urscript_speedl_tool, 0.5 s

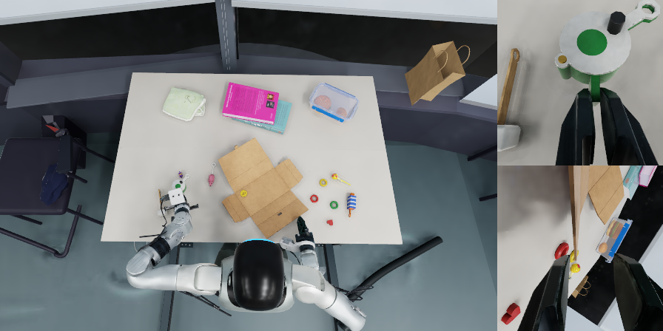R 211 1004 129, -2 45 89, -27 -86 43, 29. L -252 1015 226, -24 66 71, 96 3 29, 6. Camera 1079, 1 94 33, 100 -1 0

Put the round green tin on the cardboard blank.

speedl(in_tool([0.000, 0.000, 0.000, 0.00, 0.00, 0.00]), a=5) # right
rq_move(164) # right
speedl(in_tool([0.008, 0.099, -0.063, -0.24, 0.17, 0.17]), a=5) # left
rq_move(255) # left
